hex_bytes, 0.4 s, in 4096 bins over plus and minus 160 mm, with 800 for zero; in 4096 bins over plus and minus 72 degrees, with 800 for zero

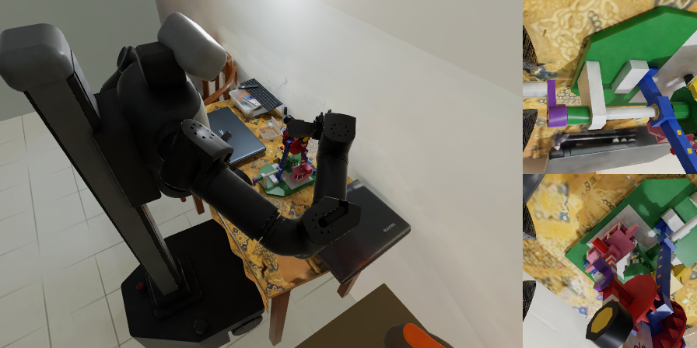R 217 744 760, 6 89 45, 19 -45 87, 37. L -51 929 783, 81 44 -40, 25 -86 -44, 35. Camera 959, 0 74 67, 100 0 0

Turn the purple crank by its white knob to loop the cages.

8008008008008008009648028038528018017FCB4E
